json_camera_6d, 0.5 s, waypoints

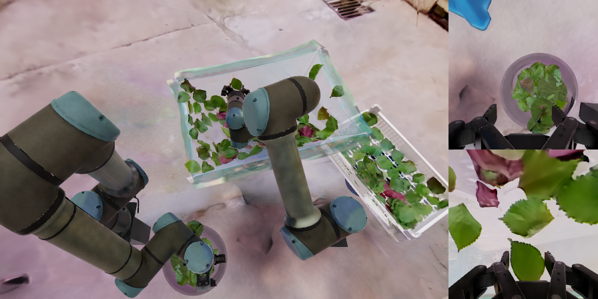R 60 -310 1186, 5 -64 77, -99 -15 -7, 60. L -69 417 899, -1 45 89, -100 6 -5, 85. Camera 1363, 2 -45 -89
{"right": {"position": [0.060, -0.310, 1.186], "rotation": [-0.160, 0.757, 0.634, -0.986, -0.153, -0.067], "gripper": 0.060}, "left": {"position": [-0.069, 0.417, 0.899], "rotation": [0.074, 0.889, -0.452, -0.997, 0.060, -0.045], "gripper": 0.085}}

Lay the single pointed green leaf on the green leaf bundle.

{"right": {"position": [0.060, -0.316, 1.157], "rotation": [-0.160, 0.757, 0.633, -0.986, -0.153, -0.067], "gripper": 0.054}, "left": {"position": [-0.069, 0.417, 0.899], "rotation": [0.074, 0.889, -0.452, -0.997, 0.060, -0.045], "gripper": 0.085}}
